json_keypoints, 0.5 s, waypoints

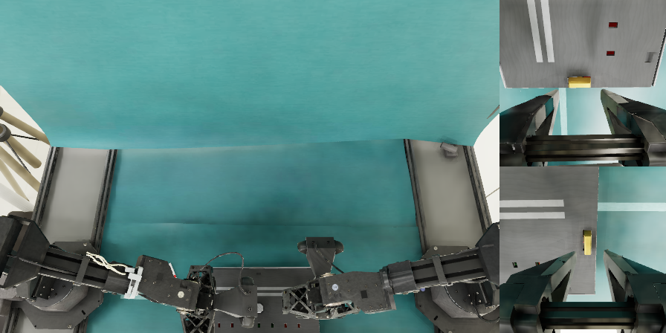R -49 -129 98, 0 0 -100, 1 -100 0, 27. L -54 117 98, 1 -1 -100, -100 -2 -1, 42. Camera -147 -4 1031, 42 3 -91, 2 -100 -2
{"right": {"points": [-48.4, -128.8, 217.7, -49.0, -105.5, 97.7, -48.3, -152.4, 97.7]}, "left": {"points": [-55.6, 118.7, 218.0, -85.3, 116.4, 97.7, -23.4, 117.4, 98.3]}}

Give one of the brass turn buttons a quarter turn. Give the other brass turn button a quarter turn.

{"right": {"points": [-48.5, -128.9, 217.7, -49.1, -105.4, 97.7, -48.4, -152.5, 97.7]}, "left": {"points": [-53.5, 118.8, 214.3, -84.9, 117.7, 94.4, -22.8, 119.0, 94.3]}}
